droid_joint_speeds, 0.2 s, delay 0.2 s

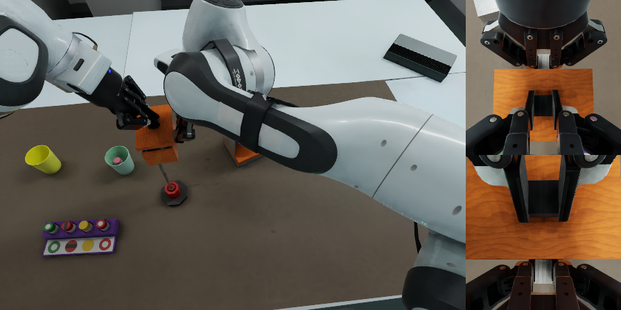R joints 32 22 5 -76 16 110 -60, 533 91 275, -4 36 -93, 100 7 -2, 19. L joints -17 -5 -4 -102 -28 107 75, 531 139 347, 3 -48 -88, -100 -8 1, 22. Camera 145 -5 810, 51 -5 -86, -10 -99 0

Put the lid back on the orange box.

[0.00, 0.00, 0.00, 0.00, 0.00, 0.00, 0.00, 1.00, -0.01, 0.01, 0.01, 0.01, 0.00, 0.00, 0.00, 1.00]
